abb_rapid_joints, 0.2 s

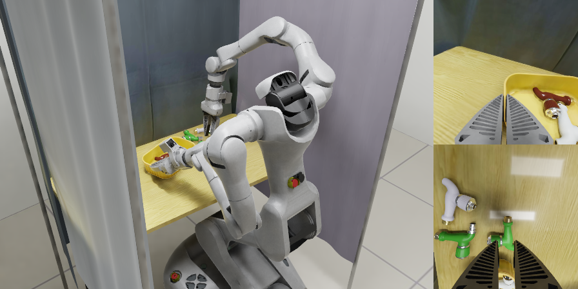R joints 50 -24 -151 -86 -111 17 -46, 534 -152 80, -3 18 -98, -100 -2 3, 31. L joints 91 -5 17 -138 -18 55 42, 516 169 62, 81 18 -56, 27 -96 9, 4. Camera -848 954 1235, 63 -53 -56, -64 -77 0
T_ROB_R: MoveAbsJ [50.0,-23.9,-150.9,-85.6,-111.3,17.0,-46.3], vmax, fine, tool0;
T_ROB_R: g_MoveTo 31.5;
T_ROB_L: MoveAbsJ [91.4,-5.4,16.8,-137.7,-17.6,54.7,42.3], vmax, fine, tool0;
T_ROB_L: g_MoveTo 4.1;

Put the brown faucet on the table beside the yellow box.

T_ROB_R: MoveAbsJ [50.9,-18.6,-148.0,-84.4,-110.0,20.5,-46.3], vmax, fine, tool0;
T_ROB_R: g_MoveTo 33.1;
T_ROB_L: g_MoveTo 0.0;
